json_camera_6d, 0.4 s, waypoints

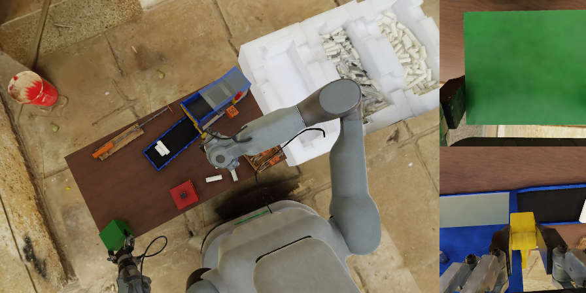R -54 -35 1142, -22 -17 96, -76 65 -6, 24. L -432 385 1213, -48 -43 76, -69 72 -3, 88. Camera 1493, 0 -9 -100
{"right": {"position": [-0.054, -0.035, 1.142], "rotation": [0.614, 0.740, 0.275, -0.758, 0.650, -0.056], "gripper": 0.024}, "left": {"position": [-0.432, 0.385, 1.213], "rotation": [0.539, 0.541, 0.646, -0.689, 0.724, -0.031], "gripper": 0.088}}

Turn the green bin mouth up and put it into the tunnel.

{"right": {"position": [-0.054, -0.035, 1.143], "rotation": [0.614, 0.740, 0.275, -0.758, 0.649, -0.056], "gripper": 0.000}, "left": {"position": [-0.427, 0.367, 1.201], "rotation": [0.712, 0.540, 0.448, -0.589, 0.807, -0.037], "gripper": 0.047}}
